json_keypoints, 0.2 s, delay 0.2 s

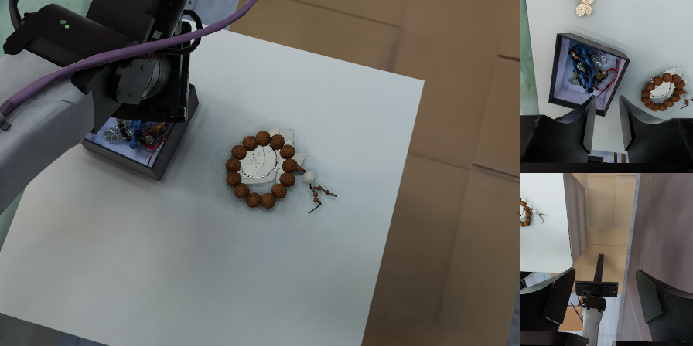R 272 -272 305, 47 1 -88, 2 -100 0, 87. L 357 176 102, 39 8 -92, 19 -98 0, 32. Camera 144 -1 755, 25 7 -97, 27 -96 0
{"right": {"points": [216.3, -272.9, 411.4, 271.4, -218.1, 305.5, 273.2, -325.1, 305.1]}, "left": {"points": [310.8, 166.7, 212.5, 362.2, 150.7, 102.1, 352.1, 201.8, 102.3]}}

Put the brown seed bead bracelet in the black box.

{"right": {"points": [216.1, -272.9, 411.5, 271.2, -218.0, 305.6, 273.1, -325.0, 305.2]}, "left": {"points": [283.7, 78.2, 224.2, 307.5, 43.3, 109.0, 323.9, 92.6, 109.1]}}
